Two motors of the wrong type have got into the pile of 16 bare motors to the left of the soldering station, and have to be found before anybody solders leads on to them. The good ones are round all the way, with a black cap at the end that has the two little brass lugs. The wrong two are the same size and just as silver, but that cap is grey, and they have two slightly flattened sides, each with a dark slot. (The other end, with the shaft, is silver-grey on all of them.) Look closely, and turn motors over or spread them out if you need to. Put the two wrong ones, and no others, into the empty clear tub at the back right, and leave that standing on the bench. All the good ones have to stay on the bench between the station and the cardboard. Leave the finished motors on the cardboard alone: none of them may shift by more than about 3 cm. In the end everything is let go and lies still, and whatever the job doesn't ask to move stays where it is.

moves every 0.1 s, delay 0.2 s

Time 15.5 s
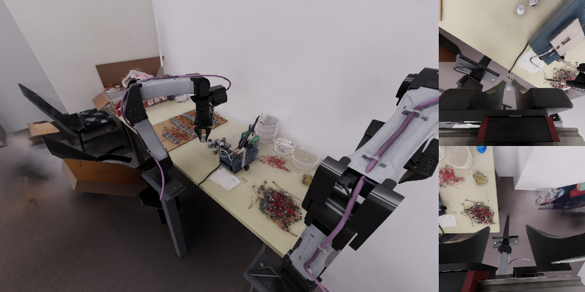C536 R607586339535586537572501430087 L484618422501599516599501487023

L517496473502513499490
L520499472503513500490
L521500471503512501490
L524505472504512502490
L526509471504513502490
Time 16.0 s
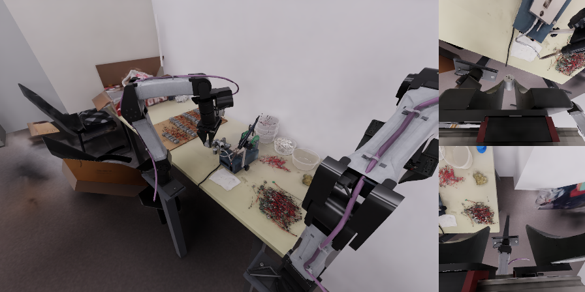C536 R607586339535586537572501430087 L490615408509598517593498462023

L524510474504512502490
L527514476504513500490
L530517476504514500490
L528518478504514501490
L527524479504515501490
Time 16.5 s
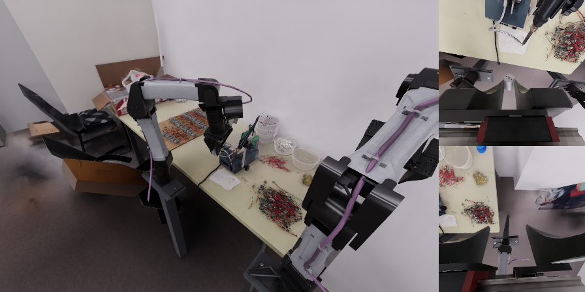C536 R607586339535586537572501430087 L499616395514597519583499444023

L528528481504516501490
L526530482504516502490
L524535483504517504490
L524538483504518504490
L523540484504519504490
